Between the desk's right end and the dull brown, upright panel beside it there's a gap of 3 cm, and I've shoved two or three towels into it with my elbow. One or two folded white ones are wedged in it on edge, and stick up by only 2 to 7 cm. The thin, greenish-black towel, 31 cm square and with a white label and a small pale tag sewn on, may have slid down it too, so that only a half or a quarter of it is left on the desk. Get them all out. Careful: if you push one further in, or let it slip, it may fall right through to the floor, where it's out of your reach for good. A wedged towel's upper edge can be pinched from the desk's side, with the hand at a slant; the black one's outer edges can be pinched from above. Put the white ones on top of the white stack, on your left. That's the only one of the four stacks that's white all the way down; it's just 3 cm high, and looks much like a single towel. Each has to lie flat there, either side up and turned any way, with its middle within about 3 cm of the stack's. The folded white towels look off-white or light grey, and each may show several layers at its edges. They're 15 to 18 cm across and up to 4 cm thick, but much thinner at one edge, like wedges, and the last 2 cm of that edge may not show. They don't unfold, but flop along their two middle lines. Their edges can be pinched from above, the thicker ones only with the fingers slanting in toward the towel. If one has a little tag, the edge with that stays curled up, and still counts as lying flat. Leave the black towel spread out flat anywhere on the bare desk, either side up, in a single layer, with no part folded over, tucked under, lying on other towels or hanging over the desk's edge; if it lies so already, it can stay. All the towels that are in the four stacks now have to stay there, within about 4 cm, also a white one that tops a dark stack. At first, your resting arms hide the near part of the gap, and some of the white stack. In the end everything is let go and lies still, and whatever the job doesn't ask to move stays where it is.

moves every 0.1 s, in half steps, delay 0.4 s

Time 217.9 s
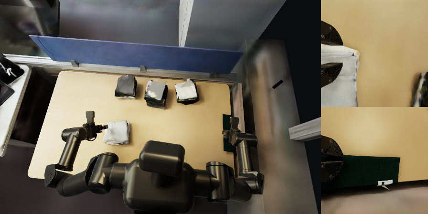C570 R623845325508593535599495489009e605749233 L392834332512593536599484507034e382738236

R416466501508496499492 L498464406536508502500
R412470503506496501492 L498476428525504503500
R410480502 L498488464512502501500
R406488502504496502492 L502502484
R398504503502496504492
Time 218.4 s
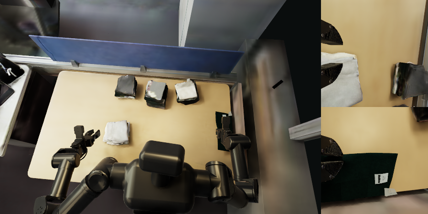C570 R607833326513590542599489492009e599753225 L386816316513575565599488494035e387725205

R399516499500496504492
R397528499499494506492
R400532501499494506492
R405540498497496506492
R409546496497498506492
